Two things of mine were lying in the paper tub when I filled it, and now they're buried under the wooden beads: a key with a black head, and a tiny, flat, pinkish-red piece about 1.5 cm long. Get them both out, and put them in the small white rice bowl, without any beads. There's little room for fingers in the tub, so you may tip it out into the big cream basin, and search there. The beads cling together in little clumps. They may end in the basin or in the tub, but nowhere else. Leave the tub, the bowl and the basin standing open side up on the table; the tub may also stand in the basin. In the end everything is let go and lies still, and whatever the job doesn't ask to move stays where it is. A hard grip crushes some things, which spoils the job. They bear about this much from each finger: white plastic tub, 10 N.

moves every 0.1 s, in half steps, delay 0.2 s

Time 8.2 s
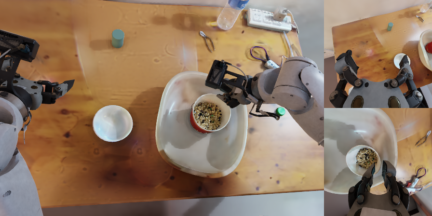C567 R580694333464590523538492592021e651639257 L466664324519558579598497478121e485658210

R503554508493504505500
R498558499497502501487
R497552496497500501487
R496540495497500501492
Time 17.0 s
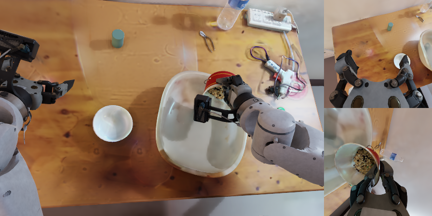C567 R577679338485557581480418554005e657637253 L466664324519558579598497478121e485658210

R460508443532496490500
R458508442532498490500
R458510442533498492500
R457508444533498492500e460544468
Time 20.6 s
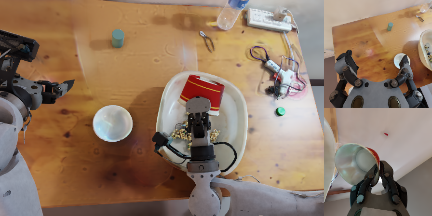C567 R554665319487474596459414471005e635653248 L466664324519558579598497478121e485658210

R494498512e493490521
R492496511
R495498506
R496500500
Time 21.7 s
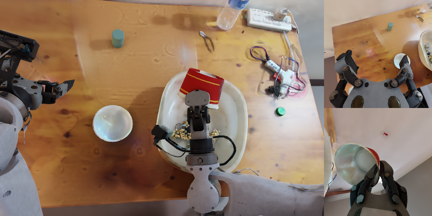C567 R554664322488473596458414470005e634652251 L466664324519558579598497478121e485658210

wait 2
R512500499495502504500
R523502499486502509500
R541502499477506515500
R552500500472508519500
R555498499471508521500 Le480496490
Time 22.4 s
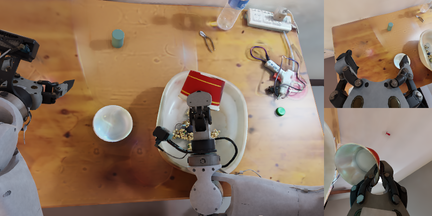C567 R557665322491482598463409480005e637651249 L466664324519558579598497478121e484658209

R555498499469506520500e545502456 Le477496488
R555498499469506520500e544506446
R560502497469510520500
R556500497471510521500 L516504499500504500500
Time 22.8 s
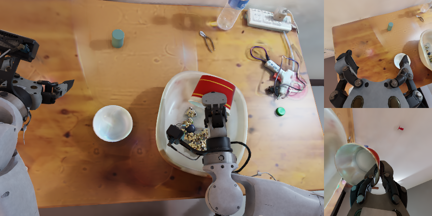C567 R566665322495500600475403499005e645651245 L466664324519558579598498478121e483658208

R553496498471508521500 L532508499499506502500
R555496499471506521500e534496457 L552512495496510503500
R556496500472508519500e532496451 L564514495496512503500e492498485
R558500496469510520500 L566516494496514503500e490498484
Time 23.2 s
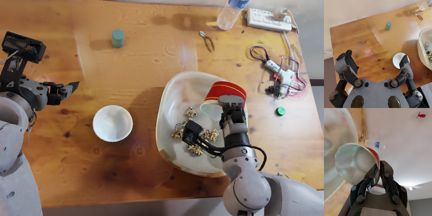C567 R576666321498523597490403522005e652649238 L470665324521559578597498475121e483658208

R554496496471508521500 L567518492495514504500
R556492500472508519500 L567518492495514504500
R556494500473508517500e528486476 L569518493495514502500
R558492501473508517500e525486474 L569518493495514502500
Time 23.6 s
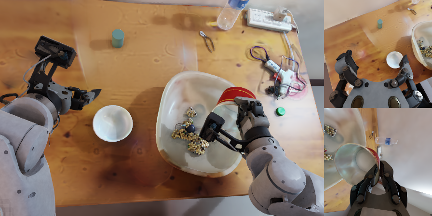C567 R586667320498545589506411545005e658647232 L483668323527561574594500466121e484658206

R555496499472508519500 L569516493496514503500
R555494502472508519500 L568516495496514503500e492498498
R557494503473508517500 L569518493496514503500e489498499
R559496504474510516500 L565520491495514504500
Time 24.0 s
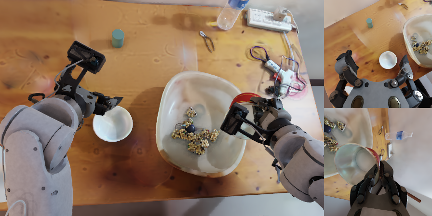C567 R596668319493566575523428565005e664643228 L498672321533564569590500456121e486658206

R558500501473510517500 L567520492494514503500
R560508502473508517500 L566518494495512502500
R561510505473508517500 L566518494496512503500
R562520503471510517500 L569518493496514503500
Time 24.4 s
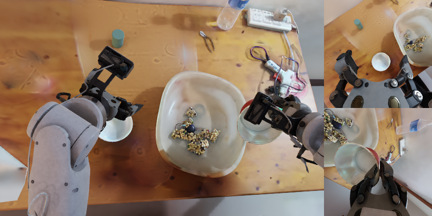C567 R604669318486577562534445576005e669638227 L510675320537567564586501449121e486658207

R559526504471508517500e531456500 L569518493495514502500
R557538503472508515500e529460501 L567518492494514503500e496500516
R559542504476508512500 L567518492495514504500e495500518
R549548501477508515500 L565520493495514504500
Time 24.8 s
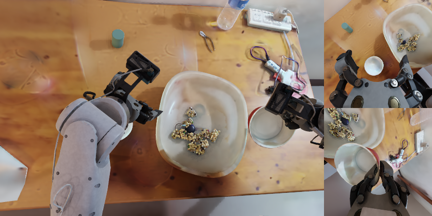C567 R614674317477587545544468584005e674632227 L523678319542570558580501441121e489659209

R546552499477508513500 L565520491495512502500
R541556499478506511500 L567520492495512502500
R536556501480506512500 L567520492496512503500
R533556501479506514500 L565520491495514504500
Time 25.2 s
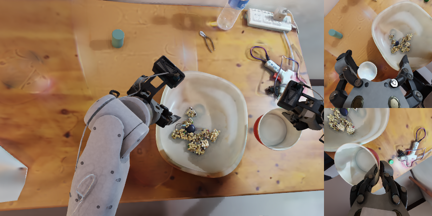C567 R624686317469591529550490586005e676630227 L538682318546573551574502432121e491659214

R532556499479504514500 L567518492495514502500
R531556500480506512500 L567518492495512502500
R529556501482506513500 L565520491495512504500e508496529
R517532502489504508500 L539514493496508503500e496498521
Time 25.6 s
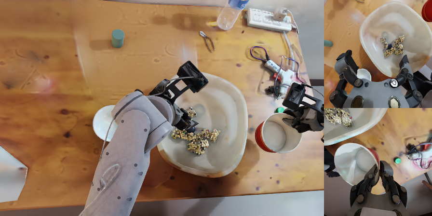C567 R630696316462591518553506585005e674632229 L550684317548575545568501426121e495658218

R508530502e498498512 L531514496496508503500
R504532502499500502500e497498510 L534516495496508503500
R511538497496500500500 L540514492497508501500
R504520500 L521510495
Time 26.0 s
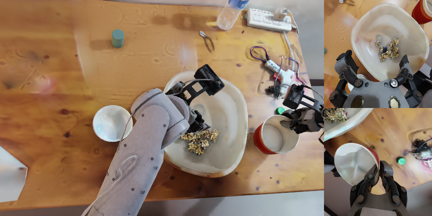C567 R633705316457590513554514583005e672634232 L560687316550577540562501421121e497658223

R497510501 L518510496499504502500
R499508502 L520510497
R499508502e505490507 L521508495497504501500
R500508500e507486508 L515510497
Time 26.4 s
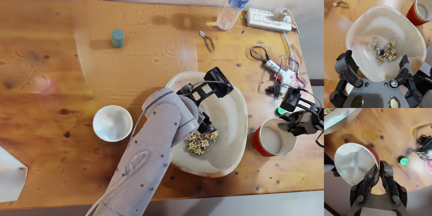C567 R633708316457590512554515583005e671635233 L564688316550578538560501420121e499657224

R506504501 L513508498
R506504501 L512508495497502501500e490498511
R504504502 L512508495e487498511
R502506501 L508510497499502502500
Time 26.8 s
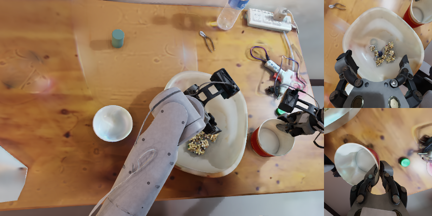C567 R633710316457590512554515583005e672634234 L568689315551578536558500418121e500657226

R500504500 L505510498
Re506488505 L501508498
Re508488506 L499506497
R506498501 L499506497
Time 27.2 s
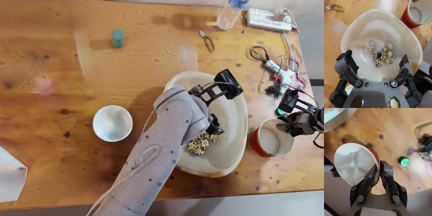C567 R633711317457589512554515583005e672634234 L570689315551579535557500418121e500657228

R504498502 L499506497
L499504497
L496504498
L497504496
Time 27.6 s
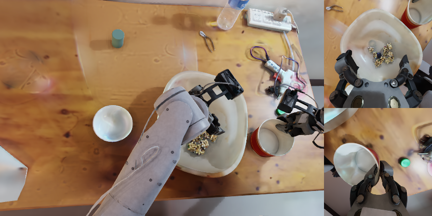C567 R633711317457590512554515583005e672632234 L570689315551579535557500418121e500657228

hold
hold
hold
hold
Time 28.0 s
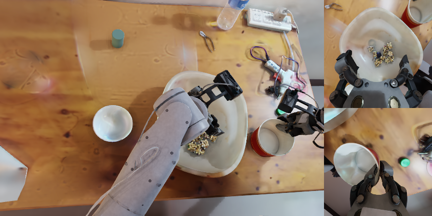C567 R633711317457590512554515583005e672632234 L570690315551579535557500418121e499657227

R501500498500500500518 L484498501
R503500499500500500518 L467496499
R500488500500500500512 L445496498499496502500
R498476499 L435496495
R500458500500500500513 L429494494499496502500
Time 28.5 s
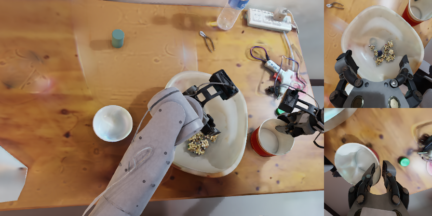C567 R634710317457590512554515583021e673632234 L566689315551579535557500418121e497657226

R504444502500500500512 L428494496499494502500
R504438505503500499507e525460500 L429494497501494503500
R504436505e523460499 L428494496499494502500e443496488
R479460501499504493500 L429494494e438492490
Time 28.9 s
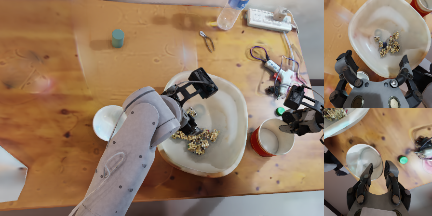C567 R633700316456589511555516582033e675628234 L550688314549579537560500420121e488657222

R452482502498510490500 L427494498501496503500
R428490499497508492500 L428494496501494503500
R428490499498508490500 L428496496
R428488501498510490500 L428494496499496502500e441484487
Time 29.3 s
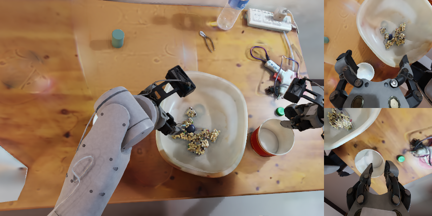C567 R628695317462592513560514579033e676626235 L538686313548579538562499422121e479656220

R426490500497510492500 L428494496499494502500e434480488
R425490501497510492500 L428494496501494503500
R425490501497510492500e473514540 L429494494
R423490501499510493500e472508544 L428494496499496502500
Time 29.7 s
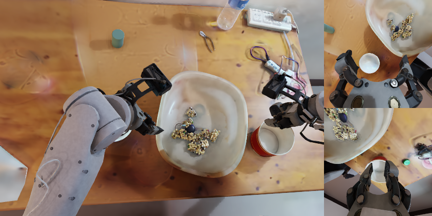C567 R615694316471595513568511572033e672631239 L524685312546580539565499424121e469654217

R429490502499508488500 L427494498499494502500e444472487
R428496501498508490500 L428492496499494502500e439468487
R423498501497510492500 L426494495500496504500
R430516500497510492500e462502548 L430494495501496503500
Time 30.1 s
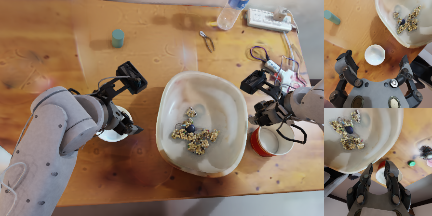C567 R602693317480597514575506566033e665634247 L511683311545580540567499426121e460650213

R436528503499508493500e464494547 L430494495499494502500
R456544502499506493484 L428494496499494502500e457468482
R461550502498504495484 L426494495e455464483
R470560498497504496479 L424496494498496504500
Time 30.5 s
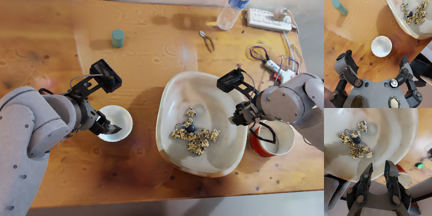C567 R590697317487598513580503559031e657636255 L497682310543580541569499428121e452645209

R470562498499504497487e473506517 L428496496499494502500
R479562496497504496494e480502517 L429494494499494502500
R489556499 L427494493499494502500
R494552499 L428494496
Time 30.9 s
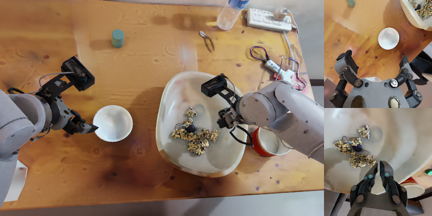C567 R584709317490599513583501556005e651638258 L483680309541581542571500430121e445639206

R497550496 L428494496499494502500
R497530496 L456496498
R496512487500500500512 L463496497e480476494
R491504482502500501512 L459496497500498500500e479472493
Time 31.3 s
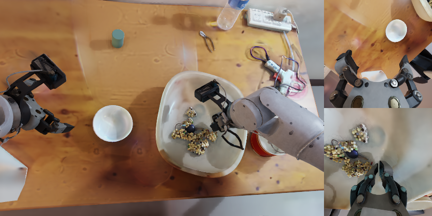C567 R583718317491599512583501556004e648640258 L470679308539581543574500433121e442635203

R493504478500498500508e510492503 L450498497
R498504487e507488508 L472500497
R501500494501500498508 L479500498499498502500
R499498493500500500508 L479498498
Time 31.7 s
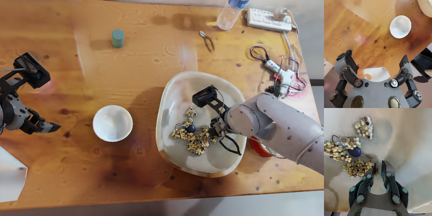C567 R582720313490599512583501556015e648640258 L463678307539581543575500433121e438631202

R496498491500500500505 L476498499e483478498
R497500489 L480498499500498500500e483476498
R497502489 L481500497
R498502490 L484500496
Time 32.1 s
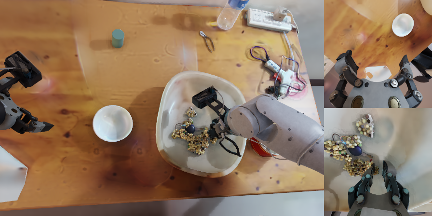C567 R582719312491599513583501556022e649639258 L459678307538581544575500434121e437628202

R500502491e506492505 L485500499
R500502491e506490505 L485500499
L488498501500498500500e487478500
L493498501e487480500
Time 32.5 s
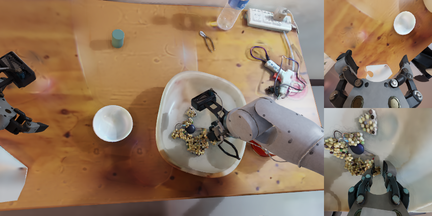C567 R581720310491599512583501556022e649639258 L456678307538582544575500434121e435626201

L496504495
hold
hold
hold
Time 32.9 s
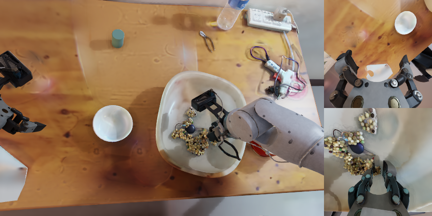C567 R581720310491599512583501556022e650638259 L455678307538582544576500435121e434624201

hold
R500488500
R500476500
R497456501504496502506
R495444504506492505506
R489454508511484510500
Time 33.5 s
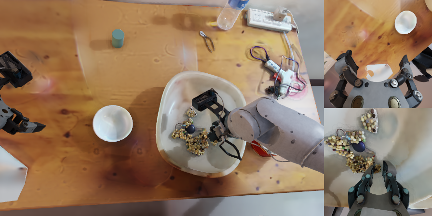C567 R581715310491599513582501557024e652637259 L455678307537582544576500435121e434624201

R486470509516478513500
R487478507518478514500
R488480505516478513500
R495488504510488507500
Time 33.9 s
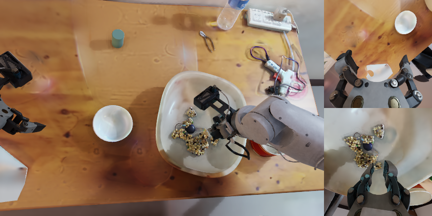C567 R578708311479596521573501568028e656634257 L455678307537582544576500435121e434624201

hold
hold
hold
hold
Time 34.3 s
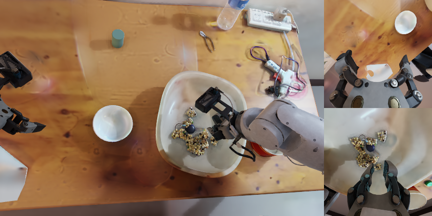C567 R577706312475594523569500572028e658634256 L455678306537582544576500435121e434624201

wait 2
R498502499498508499500
R496504498496516498500
R490506493495524497500
R490508493493530496500
R489508492492532498509
R488506494494532499509
